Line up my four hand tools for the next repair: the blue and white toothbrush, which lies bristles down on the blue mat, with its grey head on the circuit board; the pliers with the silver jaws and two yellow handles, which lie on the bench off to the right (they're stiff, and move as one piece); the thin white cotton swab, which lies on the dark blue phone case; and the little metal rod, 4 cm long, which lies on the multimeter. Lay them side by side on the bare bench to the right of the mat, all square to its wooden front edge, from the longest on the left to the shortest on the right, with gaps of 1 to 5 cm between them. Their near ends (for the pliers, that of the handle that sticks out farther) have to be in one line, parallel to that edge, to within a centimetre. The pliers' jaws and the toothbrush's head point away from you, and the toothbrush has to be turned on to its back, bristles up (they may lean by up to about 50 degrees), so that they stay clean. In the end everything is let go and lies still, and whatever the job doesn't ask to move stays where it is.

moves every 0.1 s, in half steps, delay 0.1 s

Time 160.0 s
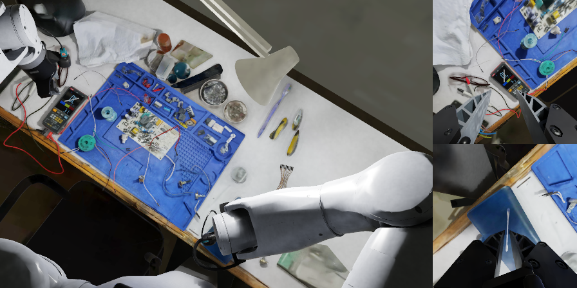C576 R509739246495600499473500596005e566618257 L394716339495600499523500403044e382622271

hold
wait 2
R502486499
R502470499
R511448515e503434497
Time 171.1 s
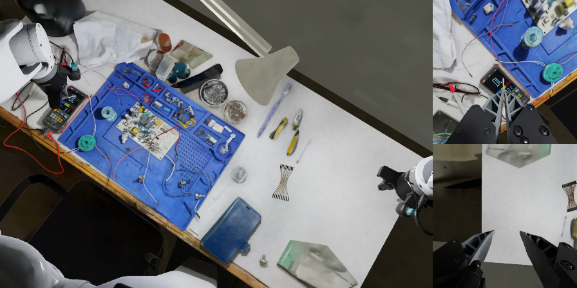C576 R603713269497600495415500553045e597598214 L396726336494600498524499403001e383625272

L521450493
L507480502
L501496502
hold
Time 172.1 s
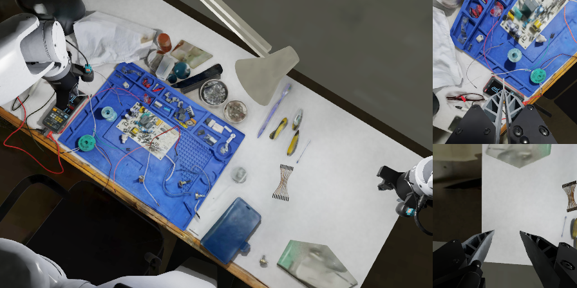C576 R603713269497600495415500553045e597598214 L409719334491600500501500400001e383623272

L658524457496596508499e543522543
L669520445499604509499e550524545
L676512434502608506499e554526543
L674502427506608504499e557528538
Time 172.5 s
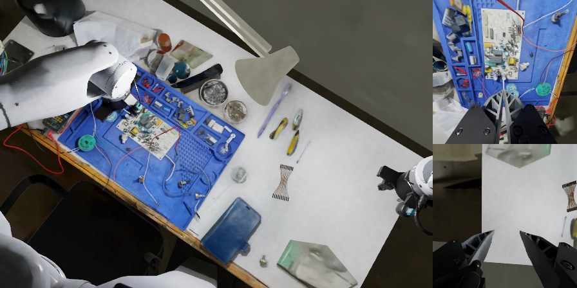C576 R603713269497600495415500553045e597598214 L440723326487599508436498423001e392627280

L665492419509604503499e558528536
L656484416511598501499e556526530
L635478418513584500499e552524525
L611476428514568498499e546520519
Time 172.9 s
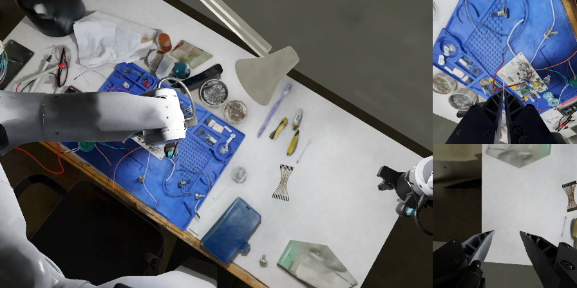C576 R603713269497600495415500553045e597598214 L472720312495597524401499486001e402632287

L582480442510552497499e534514514
L546488462506530498499e521510508
L518496484502512499499e509506503
L504500494
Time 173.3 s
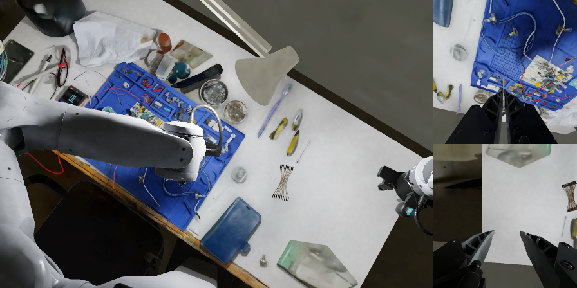C576 R603713269497600495415500553045e597598214 L486717303506595531401500517001e409635289

hold
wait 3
L504504501e504504501
L516508510502502499500e514508504
L533514519502506499499e530512509
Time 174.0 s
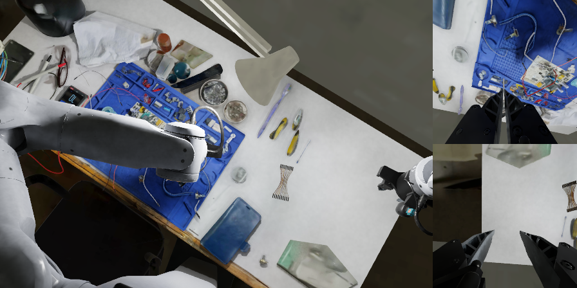C576 R603713269497600495415500553045e597598214 L487717303506595531402500518001e410636289

L553520527504508499499e546518512
L570524534504510501500e561524514
L585528534504512501499e573528512
L598528531506512498500e583530509
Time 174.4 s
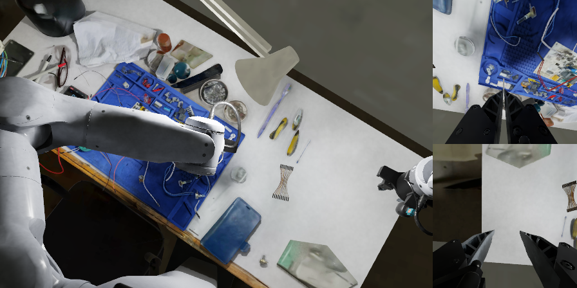C576 R603713269497600495415500553045e597598214 L499721309507594533403499524001e420639291

L607532526504514499500e591532502
L615532517502516499500e597532496
L619530510501514497499e603532487
L621528498501514497500e605530479
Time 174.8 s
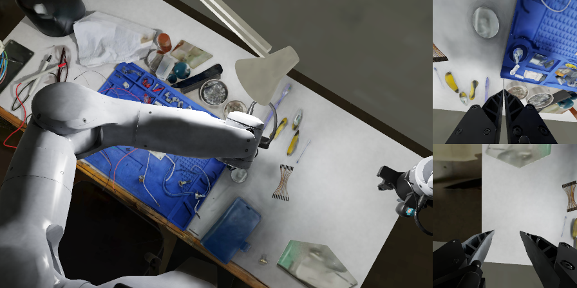C576 R603713269497600495415500553045e597598214 L524728314512593534407499536001e441646291

L618528487500514500499e606526470
L614526476498514501499e603522462
L605520468498512501499e597518456
L595518461496512501500e588514453
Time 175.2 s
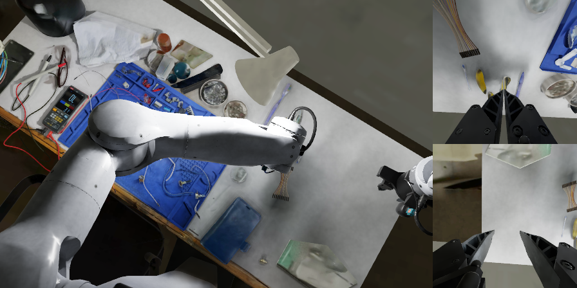C576 R603713269497600495415500553045e597598214 L544733312515593533410499544001e459650285

L584516454494510502499e579510451
L571512454494508502499e569506452
L559510456496508499499e557502456
L544508460496506501499e543500465
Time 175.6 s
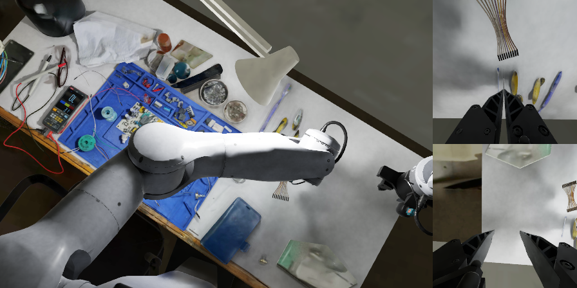C576 R603713269497600495415500553045e597598214 L560736303516594529414500550001e475652276

L531506471496504501499e533500472
L519502481e520500483
L506502494e508500493
hold
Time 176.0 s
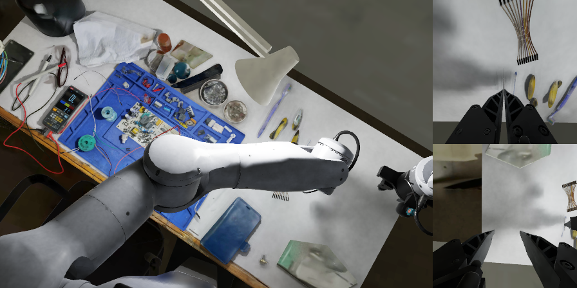C576 R603713269497600495415500553045e597598214 L565736298517595526415501553001e480652271

hold
hold
hold
L500508500
L499518503
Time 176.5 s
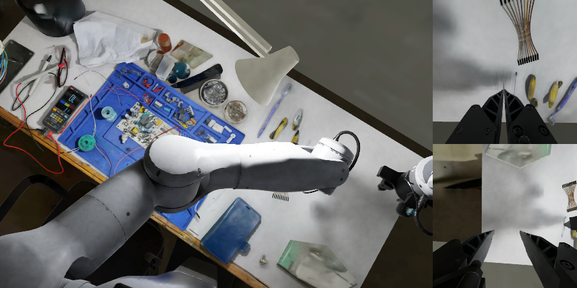C576 R603713269497600495415500553045e597598214 L565737298517595526415501553001e481652270

L499526503
L498528501
L497520499
L498510501501502502514
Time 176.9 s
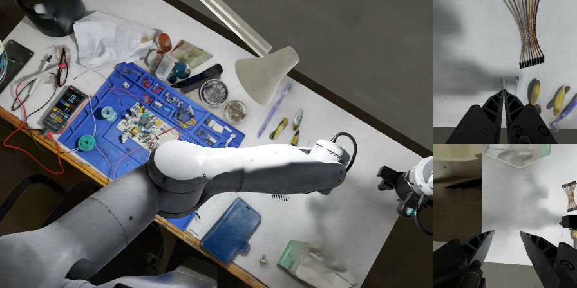C576 R603713269497600495415500553045e597598214 L565741298517595526415501553001e482653269

L498504501501500502513
L498502501500500500509
hold
hold
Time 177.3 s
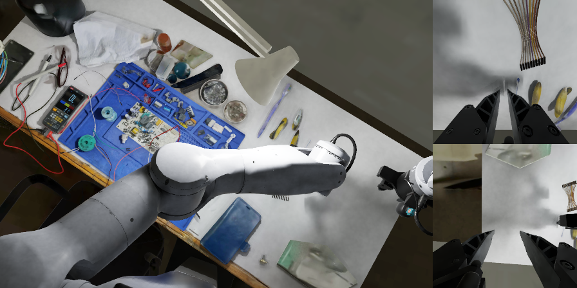C576 R603713269497600495415500553045e597598214 L565742298517595526415500553012e483653268

hold
L498480501
L498462501
L491448497500500500532
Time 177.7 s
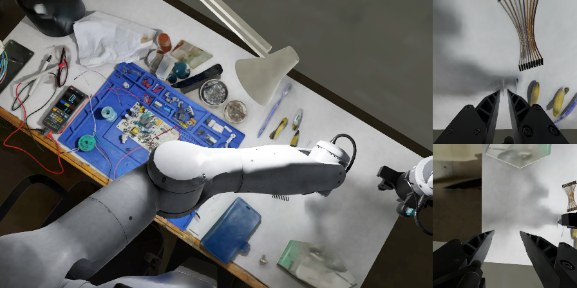C576 R603713269497600495415500553045e597598214 L565739297516595526415500553012e480653270

L479444492500500500532
L486464496499500498519
L497486503
L499496504
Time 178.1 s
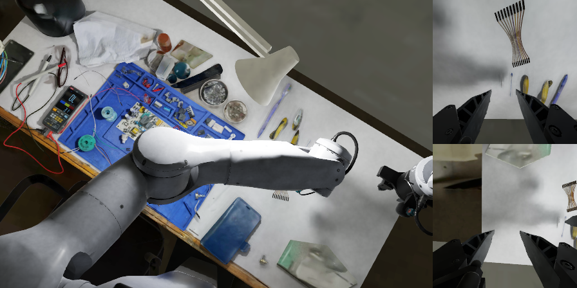C576 R603713269497600495415500553045e597598214 L562732296517595525415501553043e476652275

L499498503
L499498503
hold
hold
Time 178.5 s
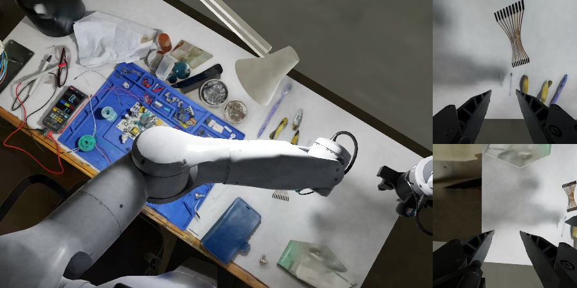C576 R603713269497600495415500553045e597598214 L562732296517595525415501553043e475652275

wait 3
L497498503e499500503
L484500509e484502509
L466502517e467504521
L445504526e447506530
L428502532e430506536
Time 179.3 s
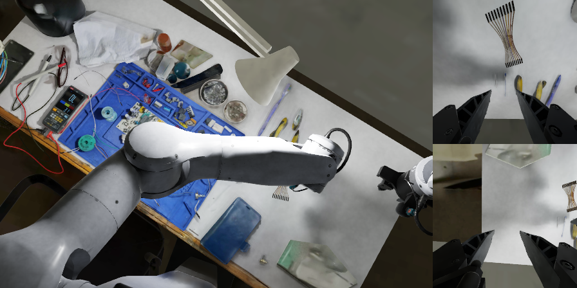C576 R603713269497600495415500553045e597598214 L557732298517595525415501553043e470653278

L413500530e414504539
L402494528e400502537
L390490523e390496531
L383484515e382492526
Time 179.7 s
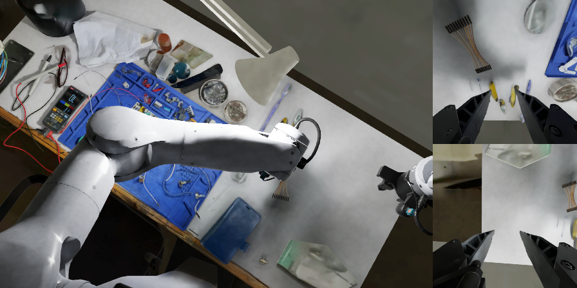C576 R603713269497600495415500553045e597598214 L540731304517595526415501553043e453653285

L378478506e380486518
L381472497e380480507
L384468487e384476500
L393466480e392472491
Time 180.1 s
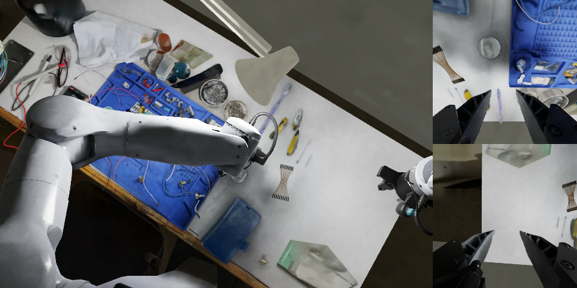C576 R603713269497600495415500553045e597598214 L516726304517595526415501553043e429650288

L402466477e403472485
L416466475e417472483
L433470475e433476482
L451478480e453482486
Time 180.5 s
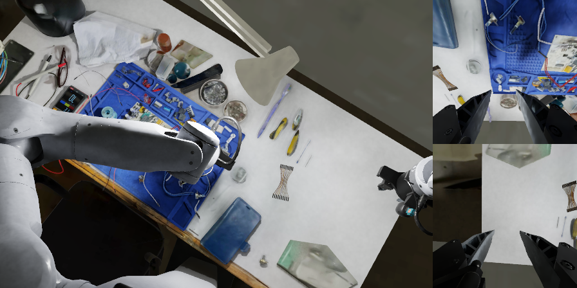C576 R603713269497600495415500553045e597598214 L497719300517595526415501553043e411645286

L471488488e472488490
L488496495e491496497
hold
hold
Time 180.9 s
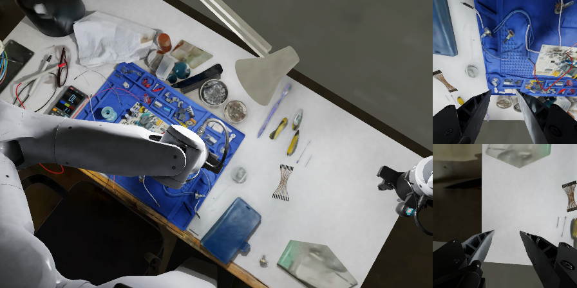C576 R603713269497600495415500553045e597598214 L492717298517595526415501553043e405643284

hold
hold
hold
hold
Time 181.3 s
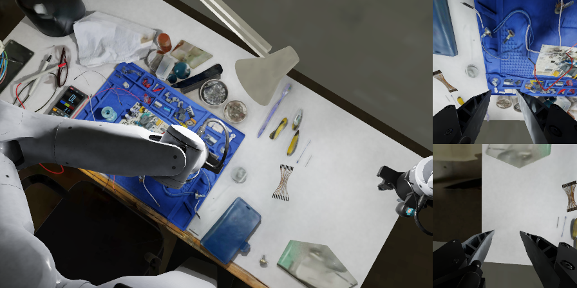C576 R603713269497600495415500553045e597598214 L492717298517595526415501553043e405643284

hold
hold
hold
hold
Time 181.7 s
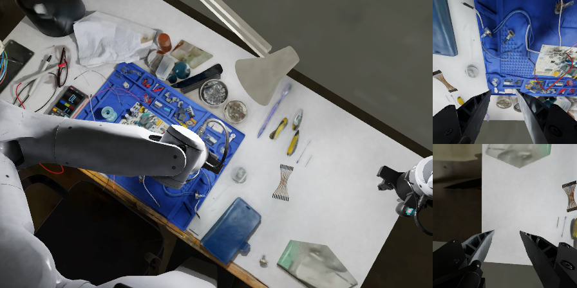C576 R603713269497600495415500553045e597598214 L492717298517595526415501553043e405643284

hold
hold
hold
hold
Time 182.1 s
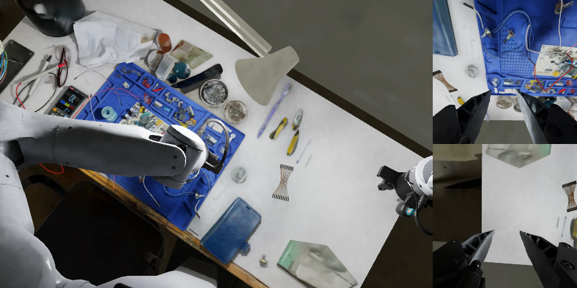C576 R603713269497600495415500553045e597598214 L492717298517595526415501553043e405643284

done
